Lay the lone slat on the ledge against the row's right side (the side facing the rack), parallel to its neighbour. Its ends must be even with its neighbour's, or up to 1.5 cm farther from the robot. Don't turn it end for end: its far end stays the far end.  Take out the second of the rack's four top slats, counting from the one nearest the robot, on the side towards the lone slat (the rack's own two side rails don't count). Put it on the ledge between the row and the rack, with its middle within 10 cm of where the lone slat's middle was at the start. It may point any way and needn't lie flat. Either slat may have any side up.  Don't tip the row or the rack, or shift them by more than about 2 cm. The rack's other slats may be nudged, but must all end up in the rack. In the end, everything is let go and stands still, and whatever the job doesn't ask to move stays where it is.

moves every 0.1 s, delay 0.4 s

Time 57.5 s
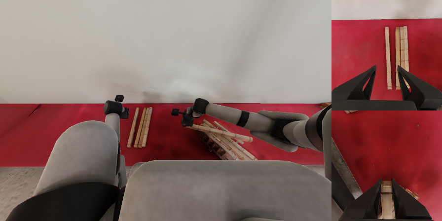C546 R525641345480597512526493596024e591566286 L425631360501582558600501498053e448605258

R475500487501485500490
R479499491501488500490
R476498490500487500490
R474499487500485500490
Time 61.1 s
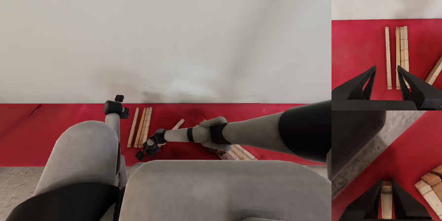C546 R470679309485597481424501565024e547579292 L425631360501582558600501498053e448605258

R500500500500500500490 B500500500
R500500500
hold
hold
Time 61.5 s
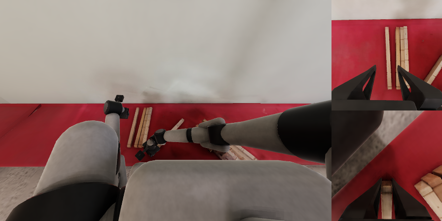C546 R469680309485597481424501565024e546579292 L425631360501582558600501498053e448605258

hold
R499501500500500500523
R499501500500500501523
R500501500500500500521
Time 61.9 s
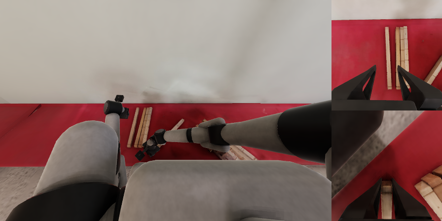C546 R469680309485597481424501565024e546579292 L425631360501582558600501498053e448605258

hold
hold
hold
hold
R500486500
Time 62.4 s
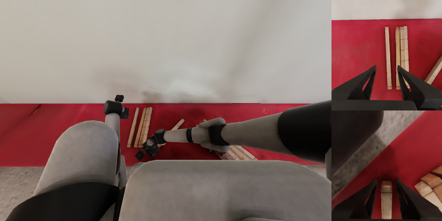C546 R469680309485597481424501565045e546579292 L425631360501582558600501498053e448605258

R500471500
R505456508
R514450516
R520447520
R520446520
R512468514
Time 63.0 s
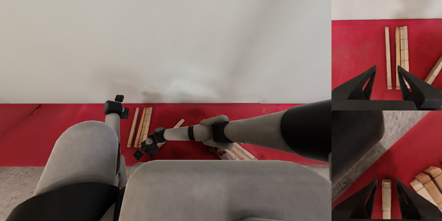C546 R468674308484597480424501565045e548577293 L425631360501582558600501498053e448605258

R506490507
R503504500
R503505498
R502504499
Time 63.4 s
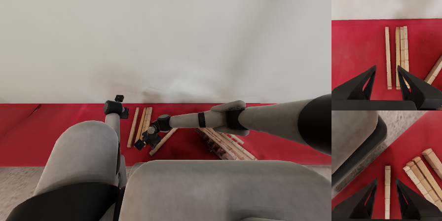C546 R473651314484597480423501564045e559565298 L425631360501582558600501498053e448605258

R502503500
R502503500
R502503500
R501502500
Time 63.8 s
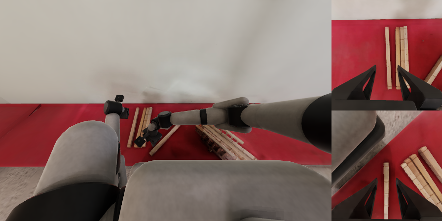C546 R473649315484597481424500564045e560562299 L425631360501582558600501498053e448605258

hold
hold
hold
hold
hold
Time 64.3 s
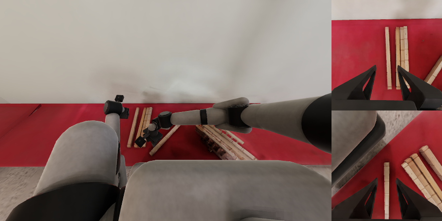C546 R474649315485597481424500565045e560562299 L425631360501582558600501498053e448605258

hold
hold
hold
hold
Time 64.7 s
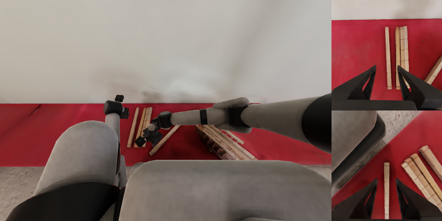C546 R474649315485597481424500565045e560562299 L425631360501582558600501498053e448605258

hold
hold
hold
hold
